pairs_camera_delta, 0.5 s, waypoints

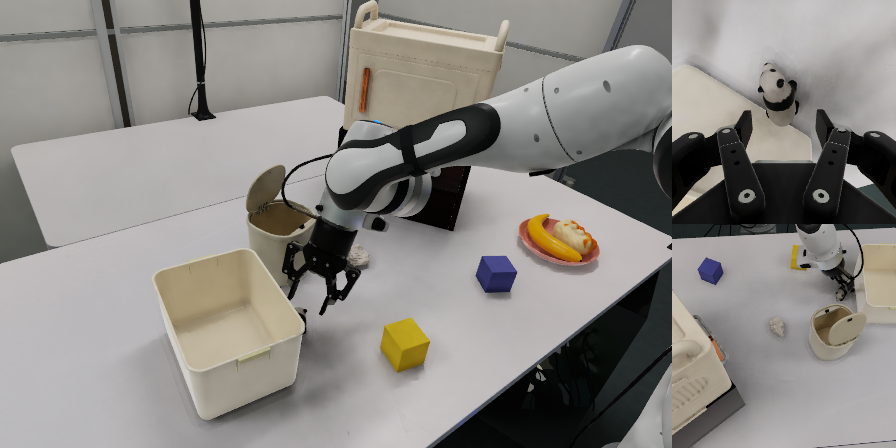R -53 145 852, -35 90 24, 90 40 -18, 62. Camera 674, 9 -82 -56

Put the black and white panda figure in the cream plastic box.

position x=-22 y=+45 z=+15 rotation rx=-1.3 ry=+0.8 rz=-0.2 grip=+1
